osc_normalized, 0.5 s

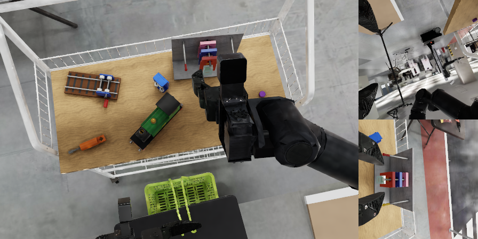R 474 -176 228, 75 -10 -66, -13 -99 0, 53. L 115 -84 127, -2 -99 -11, -37 -9 93, 94. Camera 205 -27 979, 23 -6 -97, -24 -97 0

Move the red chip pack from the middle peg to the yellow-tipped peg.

[0.065, 0.015, -0.065, 0.007, 0.010, 0.004, -0.11, 0.000, 0.000, 0.000, 0.000, 0.000, 0.000, -1.00]
